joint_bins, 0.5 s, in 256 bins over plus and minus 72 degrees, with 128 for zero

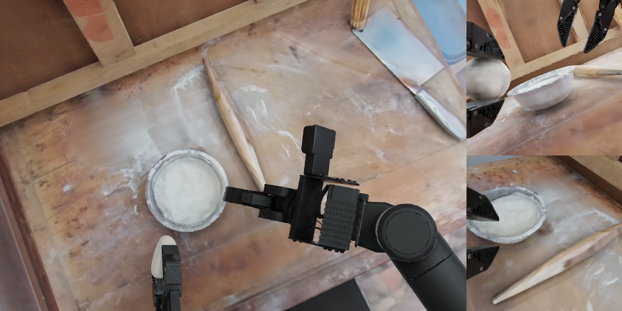R joints 20 -10 5 -114 -83 45 -41, 328 -67 89, 44 44 -78, -37 -70 -61, 34. L joints 15 31 -61 -88 -84 48 22, 287 89 88, 93 -31 -19, -6 40 -92, 53. Camera 188 5 1090, 21 -9 -97, -39 -92 0

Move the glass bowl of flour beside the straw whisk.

125 121 135 132 120 118 128 76 121 127 118 143 85 144 95 78
